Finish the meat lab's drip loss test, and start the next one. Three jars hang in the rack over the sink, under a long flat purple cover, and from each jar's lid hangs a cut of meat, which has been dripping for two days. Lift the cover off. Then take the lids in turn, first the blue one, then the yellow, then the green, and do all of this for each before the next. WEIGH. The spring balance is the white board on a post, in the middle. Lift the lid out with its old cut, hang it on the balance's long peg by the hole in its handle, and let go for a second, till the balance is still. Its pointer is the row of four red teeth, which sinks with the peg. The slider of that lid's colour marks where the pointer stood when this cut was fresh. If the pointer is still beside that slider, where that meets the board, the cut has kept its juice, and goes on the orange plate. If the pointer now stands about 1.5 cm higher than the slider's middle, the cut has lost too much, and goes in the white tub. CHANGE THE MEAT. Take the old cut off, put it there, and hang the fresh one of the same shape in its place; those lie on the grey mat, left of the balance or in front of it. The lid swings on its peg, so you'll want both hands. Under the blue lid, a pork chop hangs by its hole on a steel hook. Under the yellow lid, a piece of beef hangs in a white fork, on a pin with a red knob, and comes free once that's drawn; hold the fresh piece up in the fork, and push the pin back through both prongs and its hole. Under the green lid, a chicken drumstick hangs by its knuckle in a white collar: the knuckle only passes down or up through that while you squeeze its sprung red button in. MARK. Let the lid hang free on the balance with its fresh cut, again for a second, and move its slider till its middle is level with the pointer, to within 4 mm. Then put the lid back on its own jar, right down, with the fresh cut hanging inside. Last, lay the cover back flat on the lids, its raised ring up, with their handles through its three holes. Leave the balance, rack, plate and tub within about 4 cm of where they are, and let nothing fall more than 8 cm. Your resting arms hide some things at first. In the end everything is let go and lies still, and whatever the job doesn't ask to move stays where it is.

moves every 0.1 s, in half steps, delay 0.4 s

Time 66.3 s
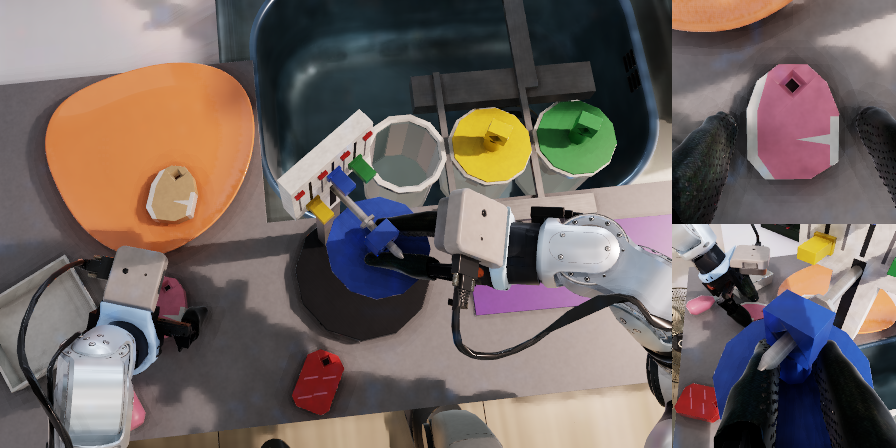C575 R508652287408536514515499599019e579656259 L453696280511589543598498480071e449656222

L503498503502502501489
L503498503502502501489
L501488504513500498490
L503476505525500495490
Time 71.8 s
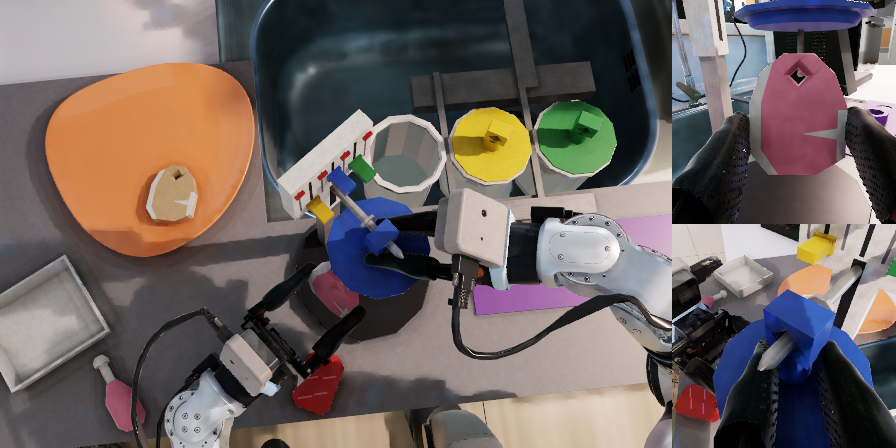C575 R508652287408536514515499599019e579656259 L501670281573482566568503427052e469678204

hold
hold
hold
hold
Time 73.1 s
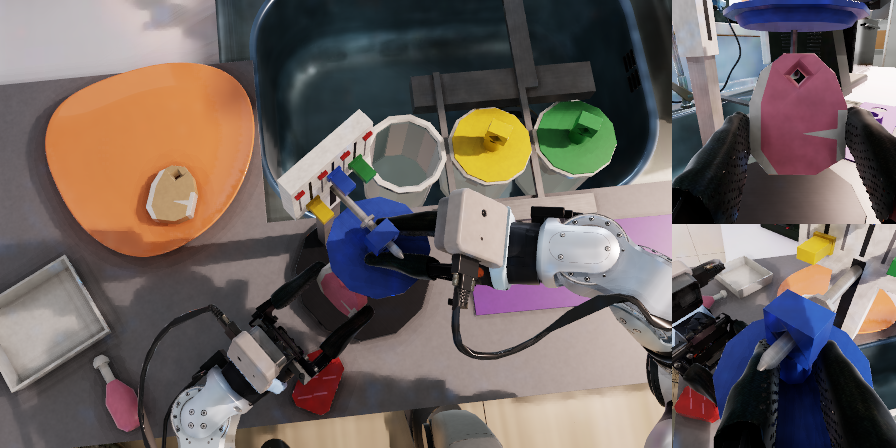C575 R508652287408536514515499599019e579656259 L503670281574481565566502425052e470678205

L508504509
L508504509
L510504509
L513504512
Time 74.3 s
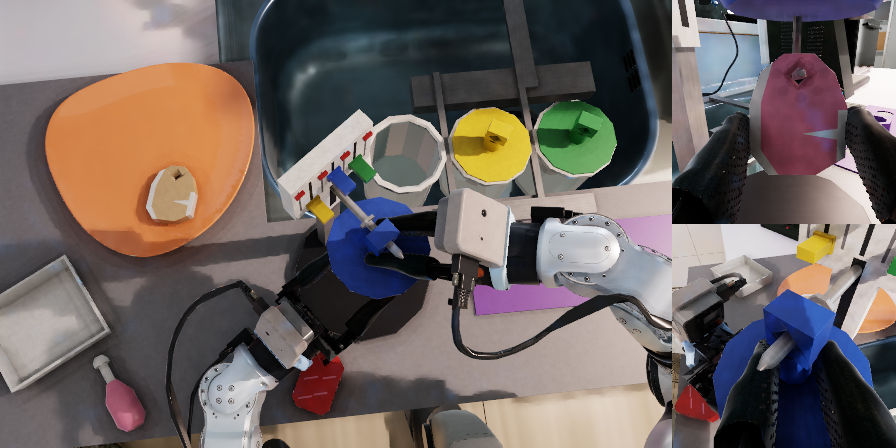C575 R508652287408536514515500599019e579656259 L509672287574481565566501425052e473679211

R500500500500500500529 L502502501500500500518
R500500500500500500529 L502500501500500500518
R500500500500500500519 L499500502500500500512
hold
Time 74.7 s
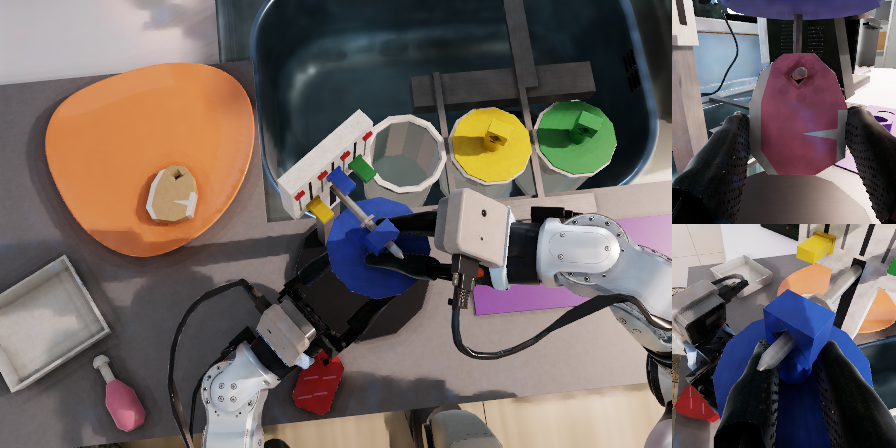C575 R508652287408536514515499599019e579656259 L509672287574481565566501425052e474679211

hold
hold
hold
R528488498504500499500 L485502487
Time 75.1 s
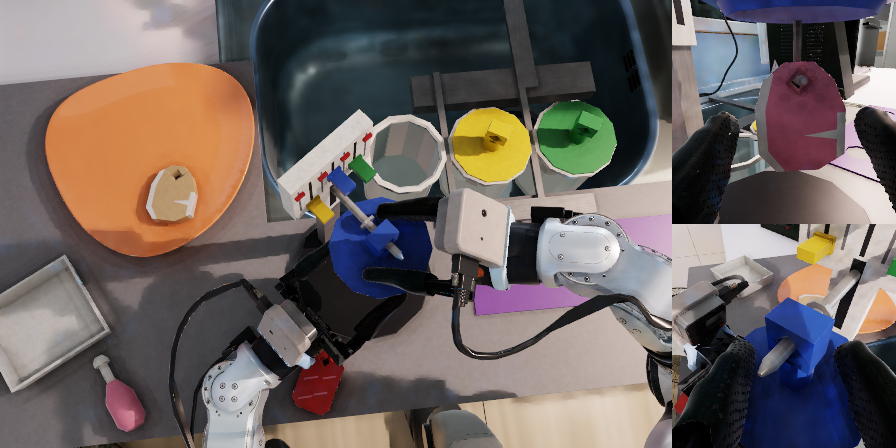C575 R508652287408536514515499599047e579656259 L509672287574481565566501425068e474679211

R556478494508500500500 L470504474
R552474494508498500500 L472502475
R531472495520494502500 L468496474
R523476500531492501500 L462498468
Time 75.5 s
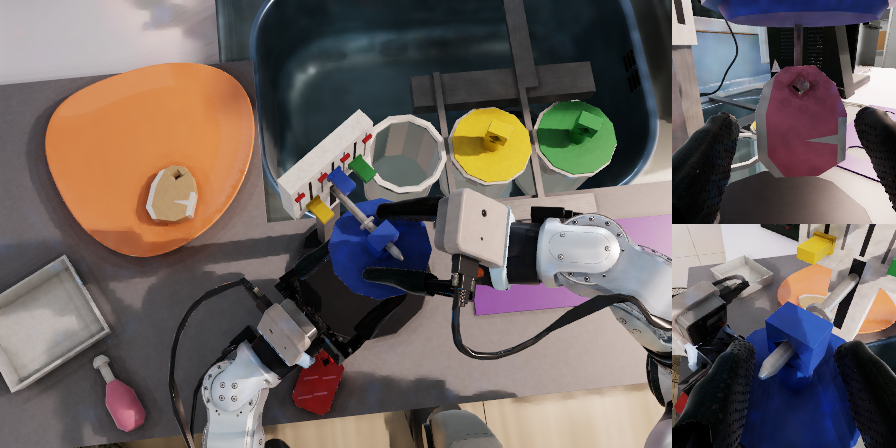C575 R509652287408536514515499599047e580656259 L509672287574482565566501425068e473679211

R524480509542494498500 L460502465500500500500
R521478513547494497500 L467504471500500500500
R519478512547496495500 L480514482494498505500
R519480512547496495500 L490524491489498507500
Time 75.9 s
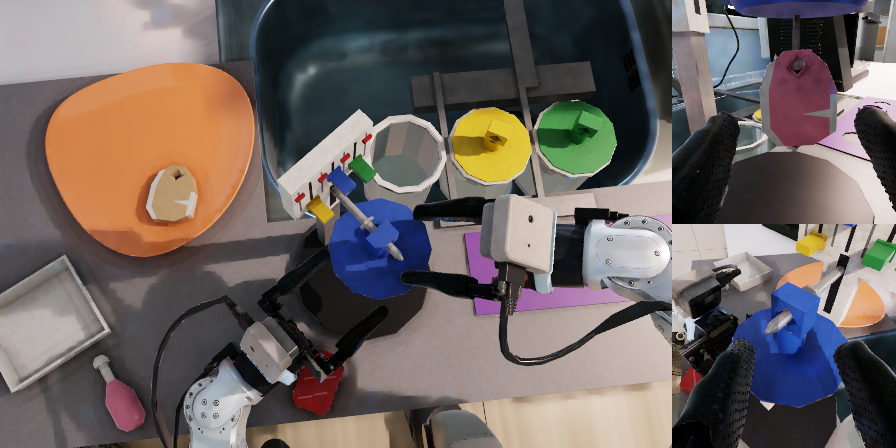C575 R516649286408536515513493599047e586653255 L504674282574483565566502425068e471679207

R516482511547494495500 L501532498485498510500
R513482512549494496500 L506538502483498514500
R511482514549494496500 L504526501489498509500
R509482513547496495500 L501514498494498505500
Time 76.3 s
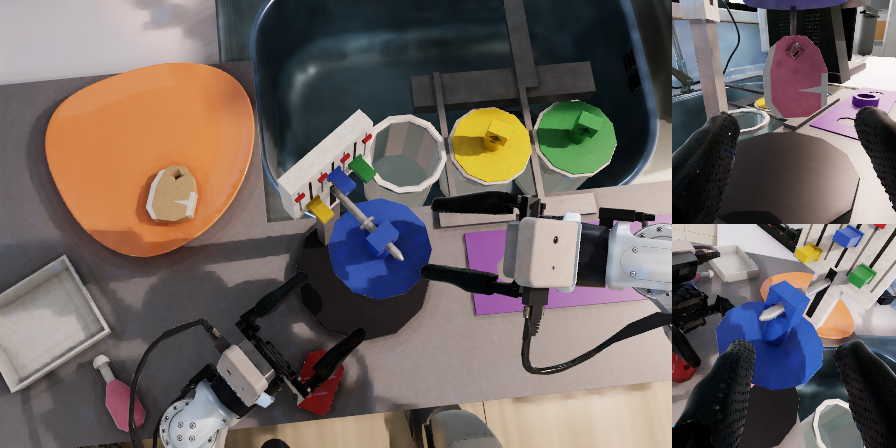C575 R520647287408533519508468594047e589653251 L499676278574486565566501425068e469678202

R503484511545496495475 L498506499
R499486510545496495475 L499504498
R493486508545494497487
R489490507543494496500
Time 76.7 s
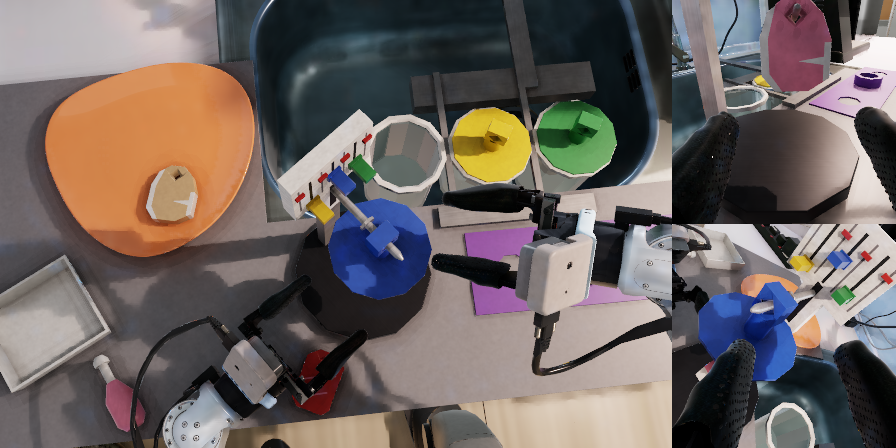C575 R522644289407529524503443582047e591654249 L500681278574495567567500425068e468677202

R483488508543494494500
R479486508545494495500
R473486507545494495500
R471490506543496496500
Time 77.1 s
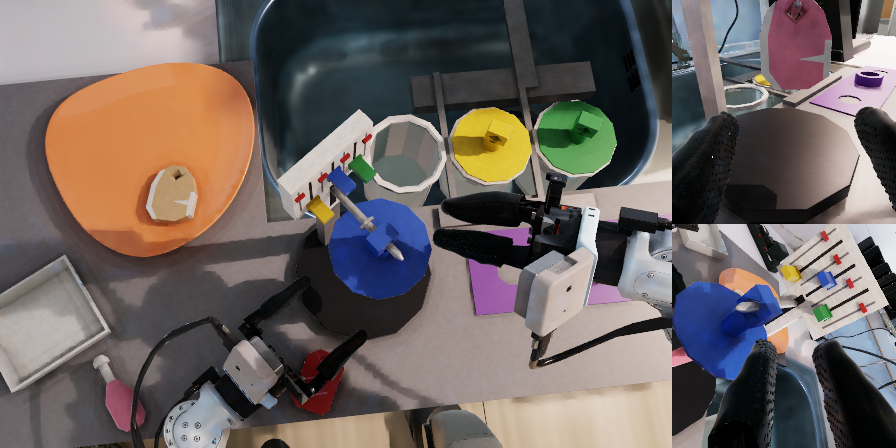C575 R521641290407524527499423564023e590655249 L500681278574495567567500426068e468677202

R471490506543496496500
R469490505543494494500
R471490506541494495500
R474492505535496496500
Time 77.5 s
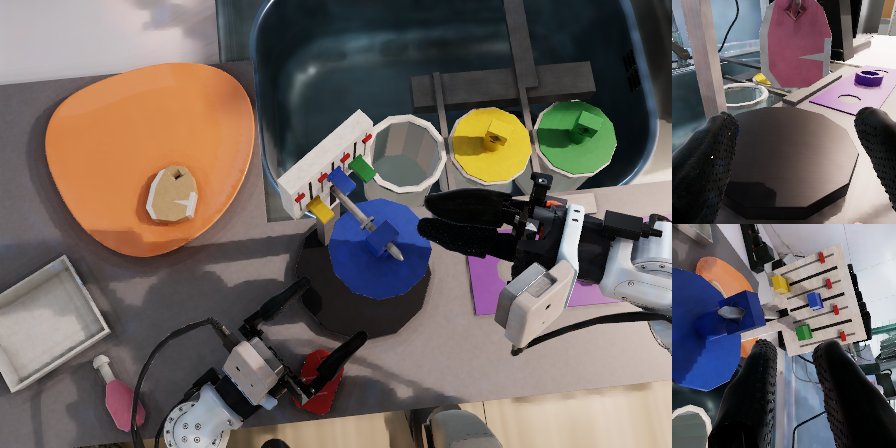C575 R517639291406519529494409540023e588656251 L500681278574496567567500426068e468677201

R480496504526498497500
R482496505515498498500
R484498506508500500500
R484498506
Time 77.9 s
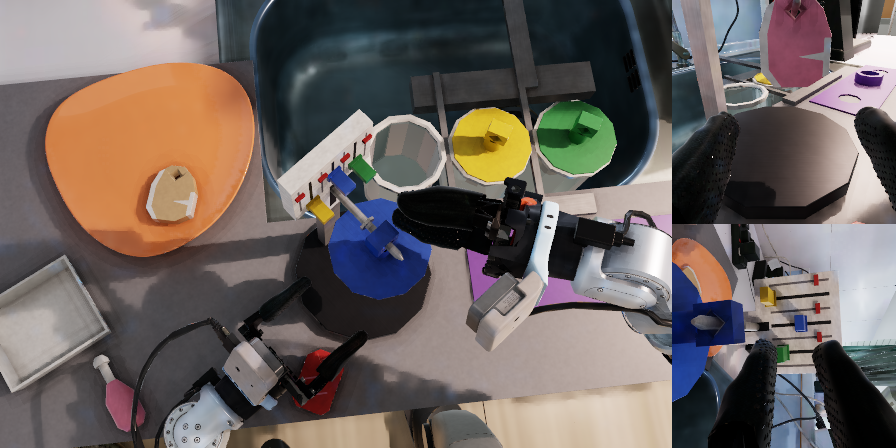C575 R512637291405514530491402516023e585656254 L500681278574496567567499426068e468677201

R484498506504500499500
R486498506
R492498506
R496498505
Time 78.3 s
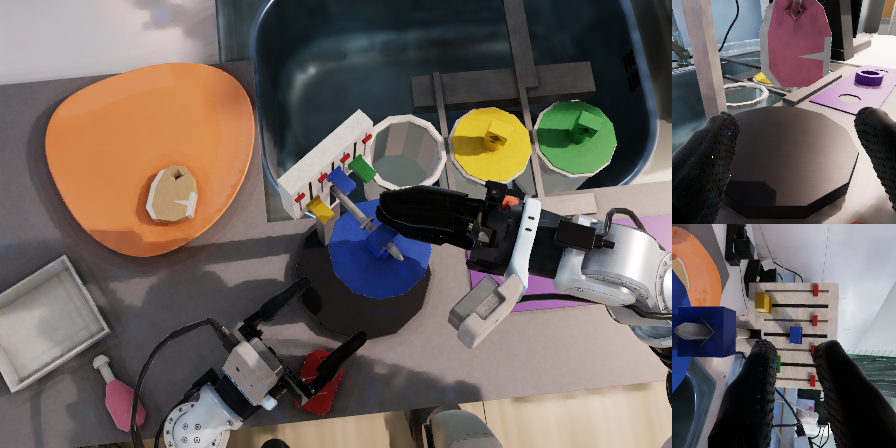C575 R508636292405512529489401506023e583656256 L500681278574496567567499426068e468677201

R499496504
R499496502
R498496501
R498496501
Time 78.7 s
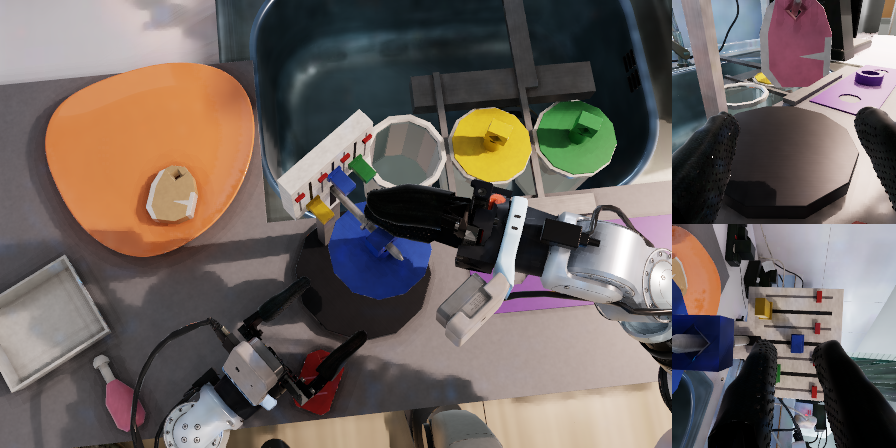C575 R506637292405513529488401505023e582656257 L500681278574496567567500426068e468677201

R499494502
R499494502
R499494502
R499494502
R499494502
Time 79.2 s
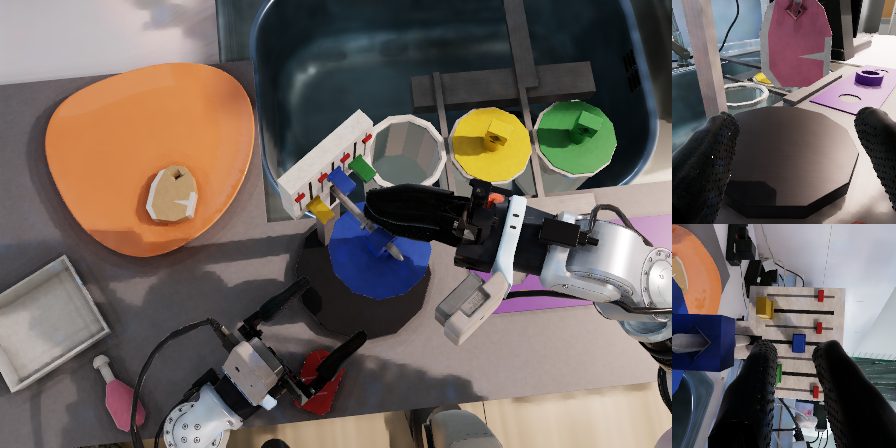C575 R506637292405513529488401505023e581656257 L500681278574496567567500426068e468677201

R499494502
R499494502
R499494502
R499496502
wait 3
R488500505
R476502510
R481504509
R483508508
R481506507
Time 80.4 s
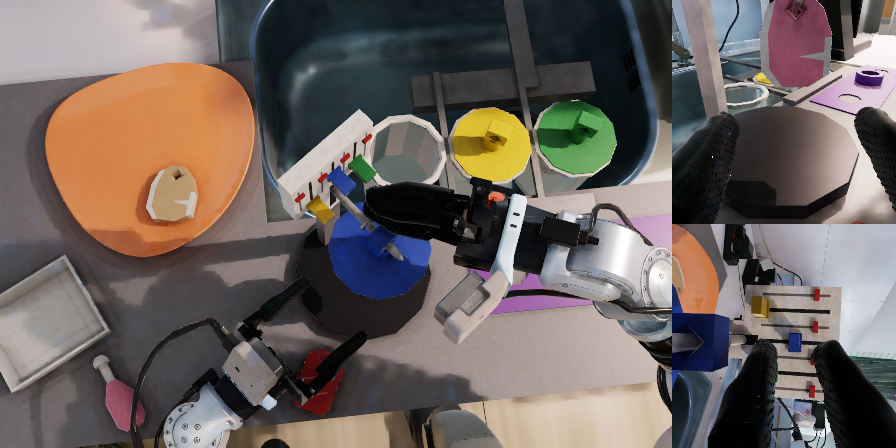C575 R506636293405512529489401504023e581656258 L500681278574496567567500426068e468677201

R484504506
R491504503
R496502501
R498500499502500501486
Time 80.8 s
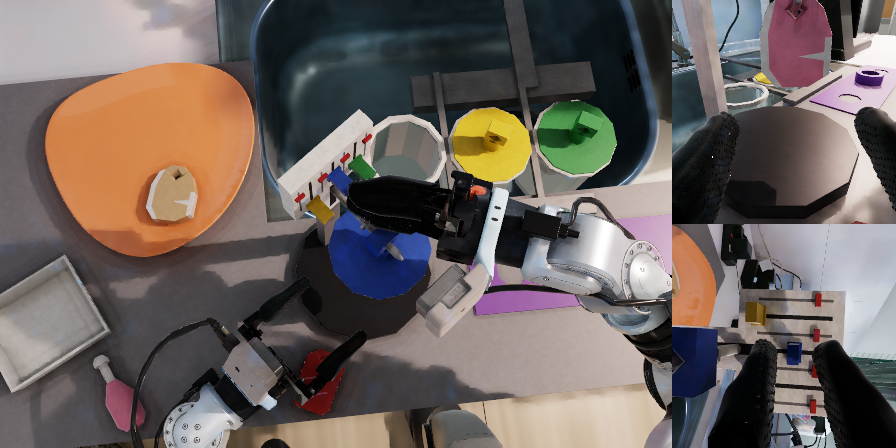C575 R502636294405512529489401504023e578656260 L500681278574496567567500426068e468677201

R500500500502500501486
R501500498502500501493
hold
hold
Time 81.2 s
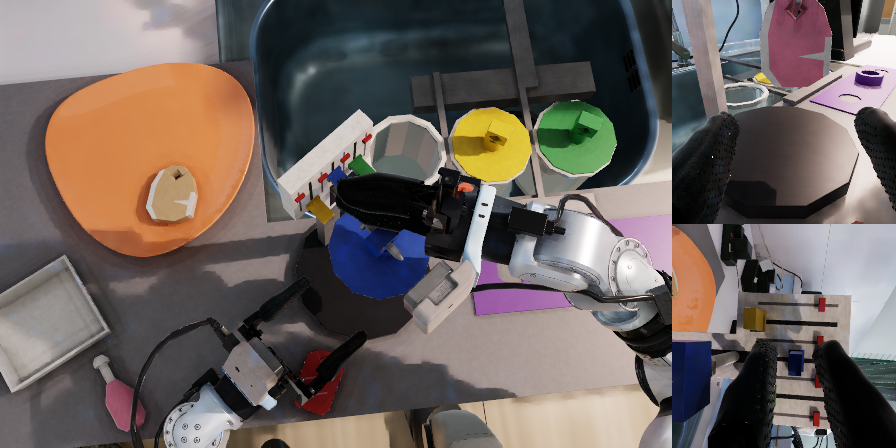C575 R500637295405512530489401504019e577656261 L500681278574496567567500426068e468677201

hold
R499494498
R499486498
R501480498
R501474498
R501480498
R501486498
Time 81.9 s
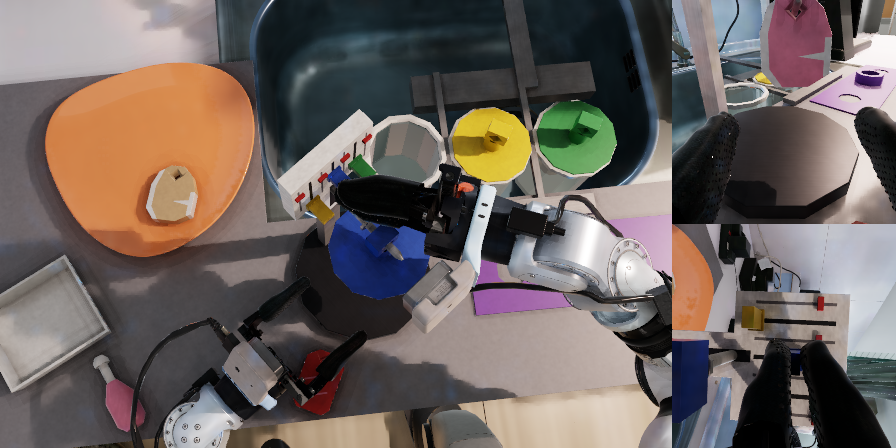C575 R500636295405512530489401504008e577656261 L500681278574496567567500426068e468677201

R501490498
R501492498
R501492498
R501492498
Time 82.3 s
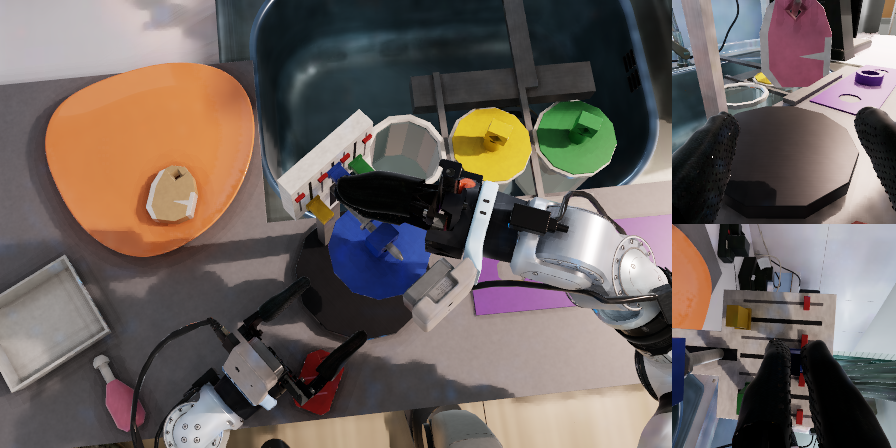C575 R500634295406512530488401503008e576655262 L500681278574496567567500426068e468677201

R501492498
R501492498
R501492498
R501494498
R501496498
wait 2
R500498500500498500512
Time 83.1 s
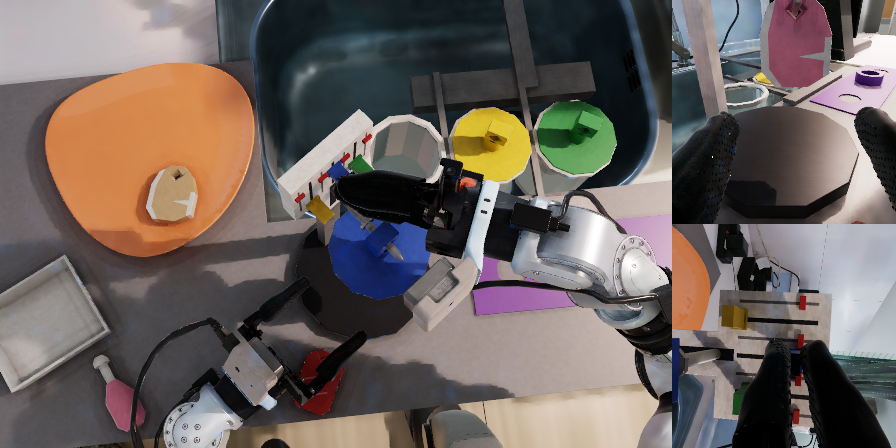C575 R500634295405512530489401504008e576655262 L500681278574496567567500426068e468677201

R500498500500500500512
R499502502498500499506
R499504502
hold
